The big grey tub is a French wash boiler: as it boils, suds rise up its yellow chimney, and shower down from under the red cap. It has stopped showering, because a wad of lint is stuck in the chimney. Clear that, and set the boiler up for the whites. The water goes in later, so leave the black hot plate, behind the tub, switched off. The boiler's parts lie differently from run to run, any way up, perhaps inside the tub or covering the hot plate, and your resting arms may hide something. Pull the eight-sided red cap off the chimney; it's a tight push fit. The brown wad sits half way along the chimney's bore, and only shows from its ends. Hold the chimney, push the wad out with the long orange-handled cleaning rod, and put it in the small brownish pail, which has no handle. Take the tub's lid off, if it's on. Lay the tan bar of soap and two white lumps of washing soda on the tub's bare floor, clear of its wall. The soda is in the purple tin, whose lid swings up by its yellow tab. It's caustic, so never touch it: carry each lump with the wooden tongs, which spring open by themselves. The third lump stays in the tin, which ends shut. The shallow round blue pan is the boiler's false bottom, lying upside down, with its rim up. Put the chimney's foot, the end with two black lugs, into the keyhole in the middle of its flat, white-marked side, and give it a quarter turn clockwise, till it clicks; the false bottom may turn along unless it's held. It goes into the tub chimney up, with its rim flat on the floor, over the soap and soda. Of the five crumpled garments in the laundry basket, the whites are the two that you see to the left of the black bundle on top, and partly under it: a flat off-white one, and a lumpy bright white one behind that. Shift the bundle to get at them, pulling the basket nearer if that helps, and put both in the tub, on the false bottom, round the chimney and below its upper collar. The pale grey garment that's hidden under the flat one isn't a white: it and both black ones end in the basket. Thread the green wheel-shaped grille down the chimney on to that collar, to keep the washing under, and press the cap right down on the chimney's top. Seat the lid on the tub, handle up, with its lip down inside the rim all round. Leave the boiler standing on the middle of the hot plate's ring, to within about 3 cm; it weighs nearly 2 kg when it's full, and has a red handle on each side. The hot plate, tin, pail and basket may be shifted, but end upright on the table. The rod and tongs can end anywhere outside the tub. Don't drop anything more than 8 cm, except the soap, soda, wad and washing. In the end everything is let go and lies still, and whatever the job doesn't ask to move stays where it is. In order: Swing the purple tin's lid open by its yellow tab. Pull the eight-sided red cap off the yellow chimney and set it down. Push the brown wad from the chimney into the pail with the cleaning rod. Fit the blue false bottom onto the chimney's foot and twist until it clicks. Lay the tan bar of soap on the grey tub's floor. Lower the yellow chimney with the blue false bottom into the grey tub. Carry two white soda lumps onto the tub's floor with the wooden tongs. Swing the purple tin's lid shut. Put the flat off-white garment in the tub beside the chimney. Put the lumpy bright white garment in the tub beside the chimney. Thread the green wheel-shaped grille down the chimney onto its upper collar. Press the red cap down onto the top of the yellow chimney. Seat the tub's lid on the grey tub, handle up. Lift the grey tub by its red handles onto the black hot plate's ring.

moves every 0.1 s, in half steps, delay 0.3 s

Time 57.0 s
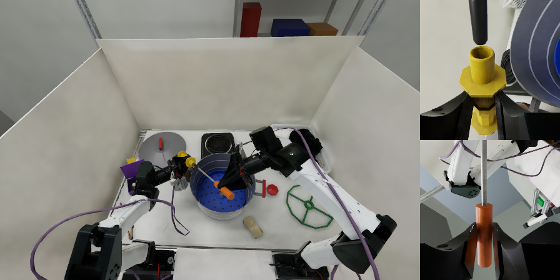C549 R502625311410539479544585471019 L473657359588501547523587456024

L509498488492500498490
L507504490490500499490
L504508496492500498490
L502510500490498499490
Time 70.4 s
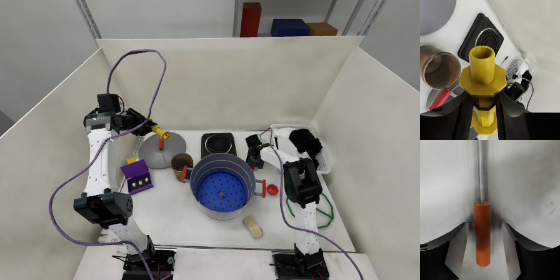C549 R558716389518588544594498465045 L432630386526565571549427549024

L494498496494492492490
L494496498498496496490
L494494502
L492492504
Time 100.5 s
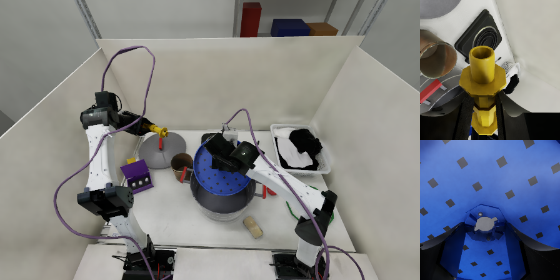C549 R508651352494571570600508500051 L430631386525571566534430562024

R447408525549450516490 L474478501512496509490
R445404523551450515490 L474476501513496511490
R441402523553450517490 L474476499513496511490
R437400523555450517490 L474474497513496511490
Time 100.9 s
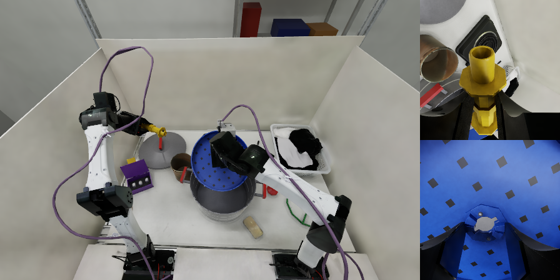C549 R505646355478562575597507523051 L427632387523571567534430563024

R433402521557452517490 L476472495513494511490
R431400520559452517490 L476470491513494511490
R427400518561452519490 L477468489513494511490
R425396514563452519490 L477464489513494511490
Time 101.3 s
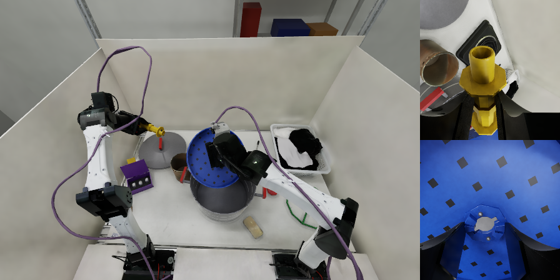C549 R499644357463551577590500543051 L425632387520570568534429562024

R422390510565452521490 L477464489513494511490
R420384508567452523490 L477464489513492511490
R418382508569452525490 L477462489513492511490
R416386506569452525490 L477460487513492511490
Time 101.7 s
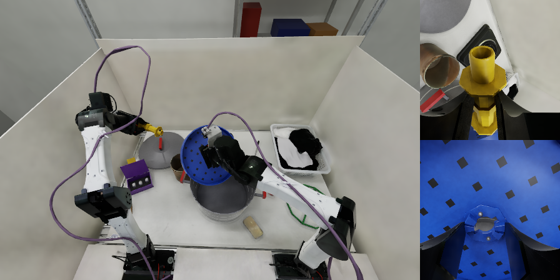C549 R492644359449540576580489559051 L423631387518570570533429562024

R414394504567452525490 L477462487513492511490
R410404505567454523490 L475462487513492511490
R410414503567454521490 L477460487513492511490
R410420501567454521490 L477460489513492511490
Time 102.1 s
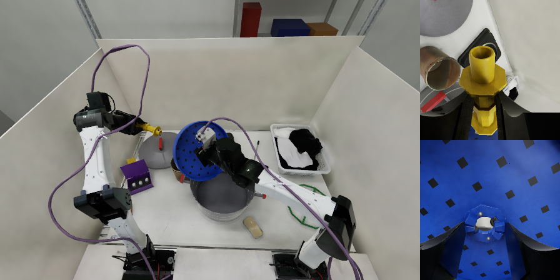C549 R484639361435523572568477569051 L421630386514569571534429562024

R416416498567454523490 L479462489513492511490
R418408494569454525490 L481462487513492511490
R423398492571456526490 L483460485512492509490
R427386492574456528490 L485462483510492509490
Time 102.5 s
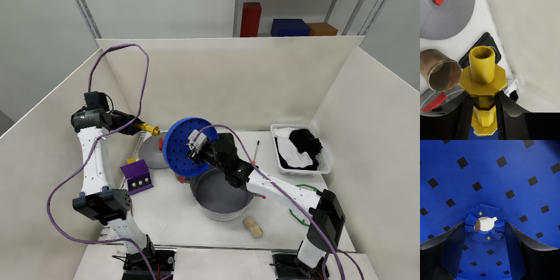C549 R473637363422508562556463575051 L419629386511569572533430563024

R433374491576456532490 L485466485508492510490
R437364489578456536490 L485472485508492508490
R445366487578456536490 L487472485506492508490
R451374484578458534490 L489470483506492508490
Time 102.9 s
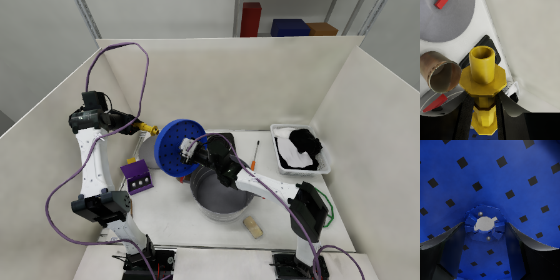C549 R462641364412499548542450576051 L418627385508568573534429562024

R469386478566468531490 L489470485508492506490
R477396475564468529490 L491470482506492506490
R481404475561470527490 L493470480506492506490
R485402477557472527490 L493472480506492506490
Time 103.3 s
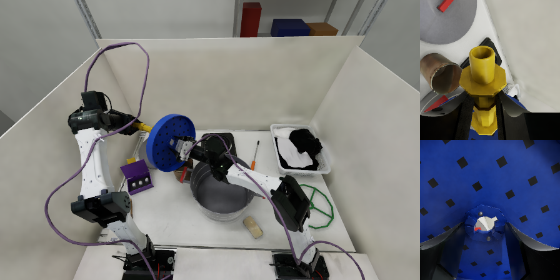C549 R453637367406484530533437570051 L418627384506568573534430563024

R491414478555476525490 L493474480506492506490
R495424478553476523490 L495474480506494506490
R495426478553476523490 L495476482504494506490
R497432478555476523490 L495478484504494506490
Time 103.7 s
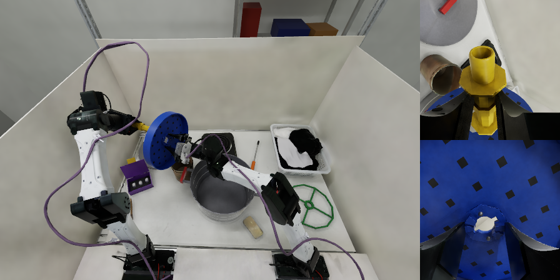C549 R448635368404476516529428563051 L417626384504568573534430563024

R501438478553478521490 L495480482504492504490
R505440478549482520490 L495478482504492504490
R509438476541486518490 L497478482504494504490
R511434473535490518490 L497478486504496504490
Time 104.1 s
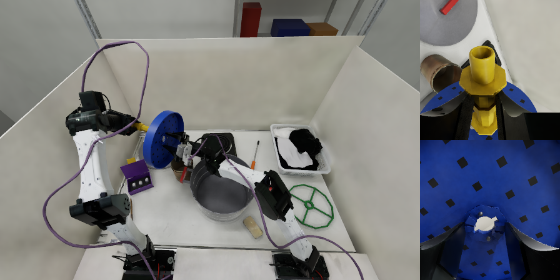C549 R446634368404471504526421556051 L417625383503568574533430563024

R511430473529492519490 L497480486504496504490
R511432477527494519490 L497480486504496504490
R511436479525496517490 L497480488504496504490
R511448483521496515490 L499480488504496504490
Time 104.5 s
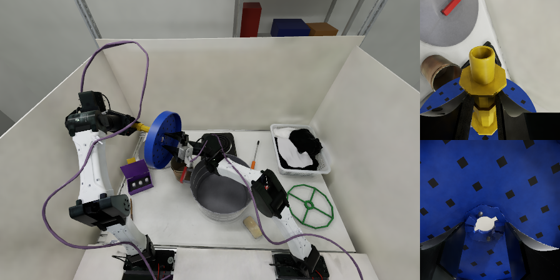C549 R445635368405470497524417551051 L416625382501568574533430564024

R509464488517498511490 L500484492
R506478494510500505490 L500490496
R504490500 L498494498
hold
